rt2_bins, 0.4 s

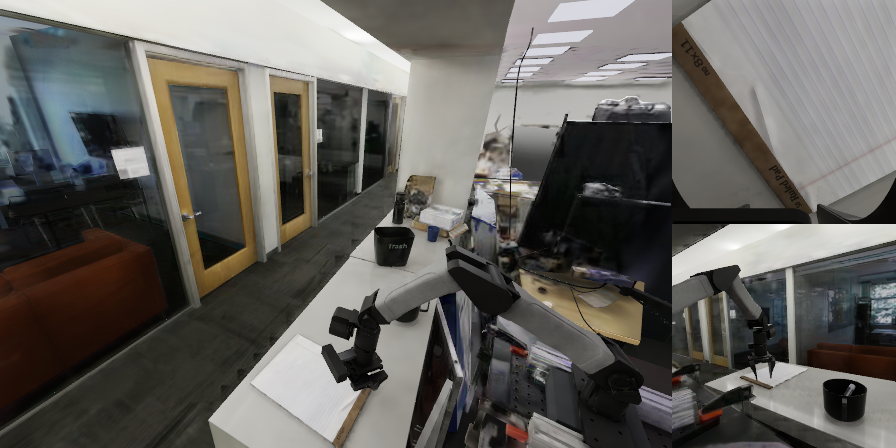R 455 100 43, 8 9 -99, 86 -50 2, 58. Camera 265 596 728, 49 -78 -39, -84 -54 2

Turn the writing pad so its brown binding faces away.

0 128 127 109 128 128 128 57
